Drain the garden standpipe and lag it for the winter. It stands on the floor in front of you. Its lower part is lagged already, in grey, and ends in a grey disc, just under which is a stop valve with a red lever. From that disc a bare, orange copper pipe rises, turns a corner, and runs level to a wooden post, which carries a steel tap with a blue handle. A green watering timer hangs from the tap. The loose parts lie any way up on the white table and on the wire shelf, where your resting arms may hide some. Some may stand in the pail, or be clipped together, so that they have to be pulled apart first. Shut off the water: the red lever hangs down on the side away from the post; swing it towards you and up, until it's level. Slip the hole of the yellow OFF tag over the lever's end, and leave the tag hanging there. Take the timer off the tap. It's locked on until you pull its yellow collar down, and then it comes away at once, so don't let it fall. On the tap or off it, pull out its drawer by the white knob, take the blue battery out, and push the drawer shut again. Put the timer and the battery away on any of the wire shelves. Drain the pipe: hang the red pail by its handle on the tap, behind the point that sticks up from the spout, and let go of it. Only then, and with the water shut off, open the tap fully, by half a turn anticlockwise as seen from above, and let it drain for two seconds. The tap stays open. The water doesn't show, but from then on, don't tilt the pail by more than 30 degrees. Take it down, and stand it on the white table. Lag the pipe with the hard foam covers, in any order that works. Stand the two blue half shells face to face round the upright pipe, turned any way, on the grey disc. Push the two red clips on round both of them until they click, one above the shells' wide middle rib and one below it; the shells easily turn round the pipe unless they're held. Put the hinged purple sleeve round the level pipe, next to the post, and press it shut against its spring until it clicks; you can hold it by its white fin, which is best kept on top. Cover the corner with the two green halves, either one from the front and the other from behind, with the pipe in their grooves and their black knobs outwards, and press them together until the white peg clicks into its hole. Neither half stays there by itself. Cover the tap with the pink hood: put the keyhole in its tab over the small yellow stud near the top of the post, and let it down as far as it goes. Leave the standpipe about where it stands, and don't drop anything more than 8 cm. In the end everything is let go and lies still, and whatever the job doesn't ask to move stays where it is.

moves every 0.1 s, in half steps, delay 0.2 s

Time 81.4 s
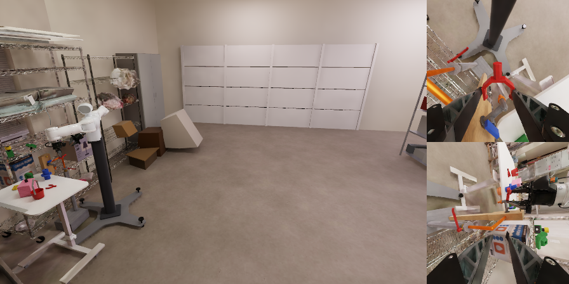C520 R102727824481541411472411465030e154651930 L109737773517598490568481429055e144652719

R535532457477498494500 L491520554490478498490
R531530467481498495500 L495518547492484497490
R524524475485500495500 L496514539494486498490e473484552
R516516487493500495500 L496510522496492499490e480468537
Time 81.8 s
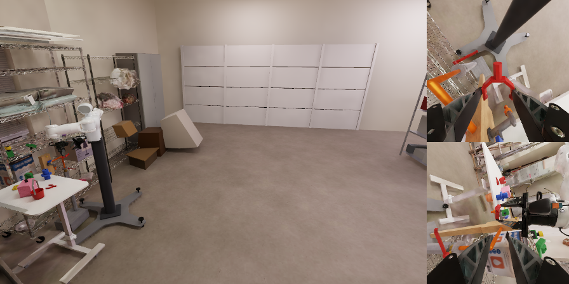C520 R109732815484524404468407482030e139656926 L108740784520597486577475441055e136650730

R512512490492500497500 L494502500
R511510487490500498500 L497502497
R514514486492500497500
R510512489494500498500 Le495470515
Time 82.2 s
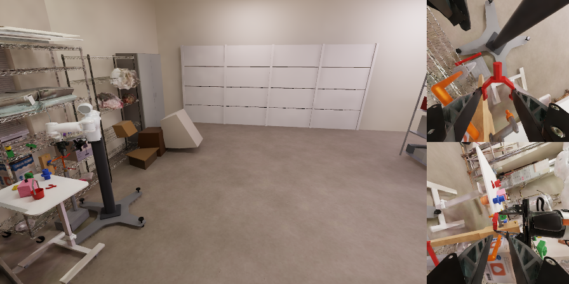C520 R112734812484517403466406489030e132660922 L108741786522596485579474444055e133647736

R510510491e490518492 Le494464517
R507508492496500501500e494518493 L496500494
R508506490494500500500
R508508490494500498500
